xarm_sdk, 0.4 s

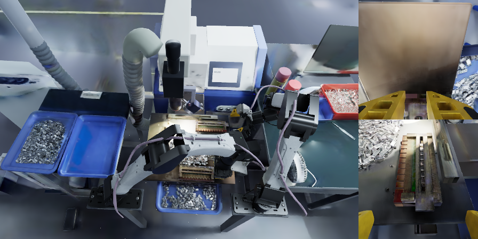R 352 -212 43, 2 86 -51, 100 -2 0, 89. L 123 -128 27, -1 10 -100, -100 2 1, 19. Camera -187 22 871, 55 2 -83, 4 -100 0
right.set_servo_cartesian([351.8, -211.8, 42.8, 179.8, -59.5, 89.0])
right.set_gripper_position(805)
left.set_servo_cartesian([122.8, -128.4, 27.0, 179.6, 5.5, -91.1])
left.set_gripper_position(168)

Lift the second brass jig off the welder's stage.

right.set_servo_cartesian([349.8, -167.0, 17.1, 179.7, -59.4, 89.7])
right.set_gripper_position(810)
left.set_servo_cartesian([126.2, -117.1, 53.9, 179.8, 1.5, -91.2])
left.set_gripper_position(588)
